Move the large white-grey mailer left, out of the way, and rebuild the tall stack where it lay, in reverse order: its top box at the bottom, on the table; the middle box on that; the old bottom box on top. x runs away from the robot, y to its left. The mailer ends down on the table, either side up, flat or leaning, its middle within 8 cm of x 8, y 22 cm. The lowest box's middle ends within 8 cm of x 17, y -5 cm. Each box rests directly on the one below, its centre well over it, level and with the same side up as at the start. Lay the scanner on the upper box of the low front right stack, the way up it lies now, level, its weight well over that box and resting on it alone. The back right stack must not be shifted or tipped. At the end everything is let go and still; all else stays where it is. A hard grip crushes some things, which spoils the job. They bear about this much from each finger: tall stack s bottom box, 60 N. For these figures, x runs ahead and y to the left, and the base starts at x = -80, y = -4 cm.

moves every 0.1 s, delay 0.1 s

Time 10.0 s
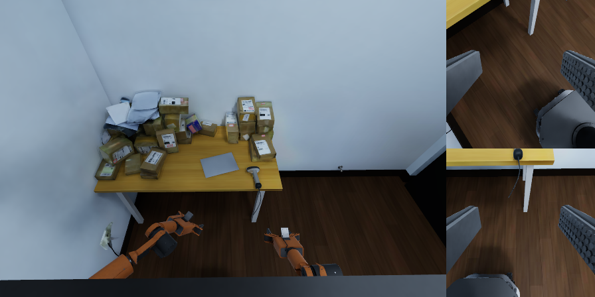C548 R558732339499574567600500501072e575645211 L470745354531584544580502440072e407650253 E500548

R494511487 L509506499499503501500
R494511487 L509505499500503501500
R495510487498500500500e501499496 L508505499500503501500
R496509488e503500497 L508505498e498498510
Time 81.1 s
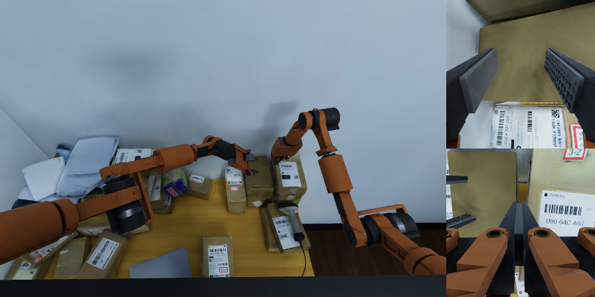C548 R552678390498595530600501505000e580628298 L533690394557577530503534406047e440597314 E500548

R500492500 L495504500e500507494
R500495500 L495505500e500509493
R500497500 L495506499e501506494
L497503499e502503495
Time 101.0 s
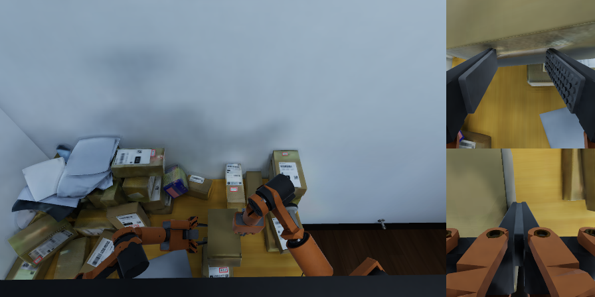C548 R513690319498598518600503496000e567646262 L481695320551580531502535406047e387650241 E500548

R492504488 L497502488e498500483
R492504488 L496503488
R494502492 L499501492
R494502493e503500501 L499501492
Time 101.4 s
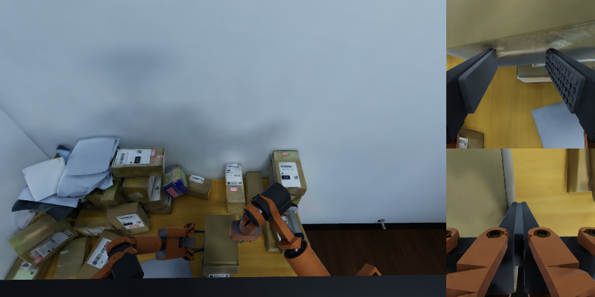C548 R511692315498598517600503496000e567646259 L479697316551580531502535406047e386650235 E500548

R492503490e504501500 L497502490
R492504488 L496503488
R492504488 L497503487
R494502492 L499502492
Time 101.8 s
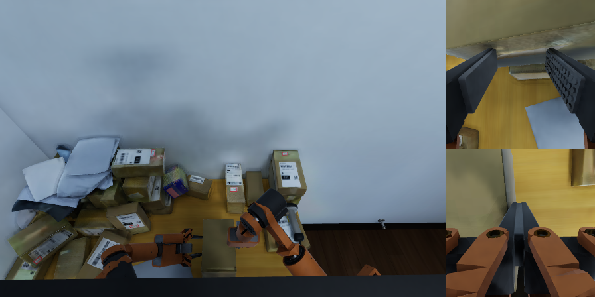C548 R509694310498598517600503496000e568647258 L477699311551580531502535406047e383650230 E500548

R496506495 L500505495
R495510496 L500509495
R495510496 L500509495
R497509498e506501502 L501507498
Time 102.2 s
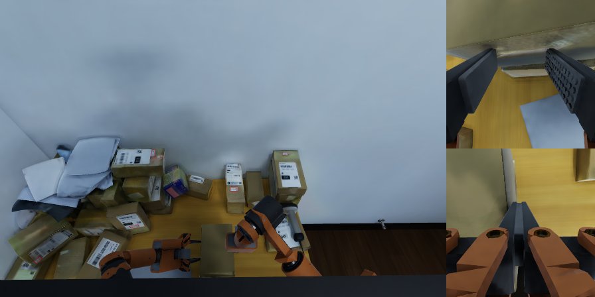C548 R508697308498598517600502496000e568648255 L475702309551580531502535406047e382649227 E500548

R498508499e507500504 L503507499
R498505500 L503504499
R498503500 L502502500
R503501499 L497500500
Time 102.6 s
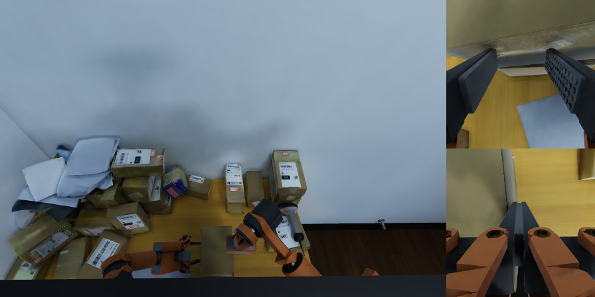C548 R508701308498598517600503496000e570648255 L475705309551580531502535406047e381649226 E500548

R509500499 L492498500
R510498499 L490497501
R509496499 L490496501
R507491500 L493491500
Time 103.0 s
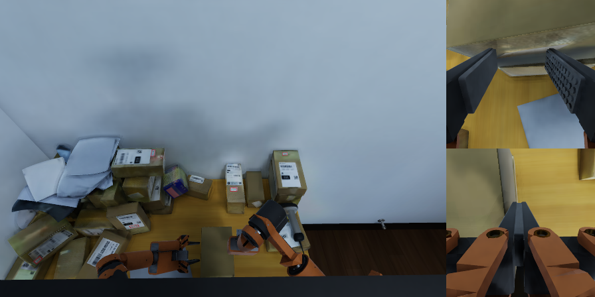C548 R509700307496598518600505496000e572649255 L474704309553579531503534406047e377648227 E500548

R504487500 L497487500e492498507
R502487500 L498487500e468490533
R502486500 L497487500
R502486500 L495486501
